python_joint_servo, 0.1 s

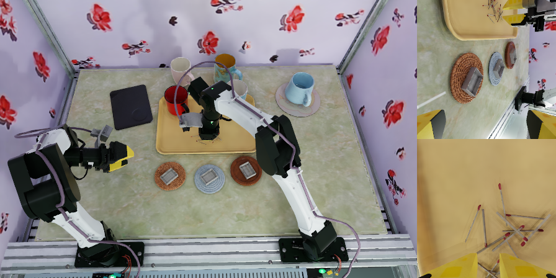R joints 37 141 126 -68 -5 -53, 397 10 44, 4 14 -99, 100 0 4, 17. L joints 23 98 57 -67 60 31, 269 262 117, 19 -86 -47, -6 -49 87, 67. Camera -158 16 955, 51 -1 -86, -2 -100 0
right.servo_j([0.643, 2.460, 2.197, -1.187, -0.086, -0.926])
right.gripper.move(0.017)
left.servo_j([0.405, 1.709, 0.992, -1.175, 1.055, 0.541])
left.gripper.move(0.067)

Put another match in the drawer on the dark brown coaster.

right.servo_j([0.640, 2.501, 2.250, -1.199, -0.123, -0.977])
right.gripper.move(0.018)
left.gripper.move(0.068)
